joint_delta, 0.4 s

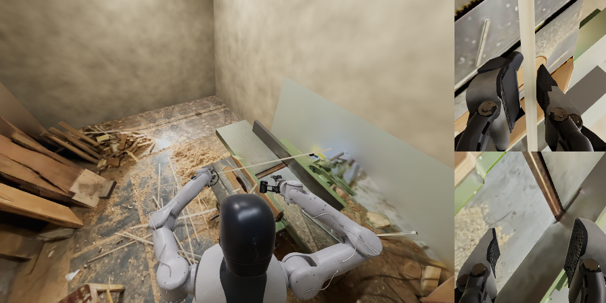R joints 56 -20 -34 -120 -32 -27 55, 487 -273 209, 70 9 -71, 71 -9 70, 62. L joints 12 -64 -27 -74 -119 33 57, 648 126 80, 63 -16 -76, 78 20 60, 10. Camera -103 67 1113, 69 -5 -72, -4 -100 2

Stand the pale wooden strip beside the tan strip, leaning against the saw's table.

R516587514474490436499548 L673705436347423452352490
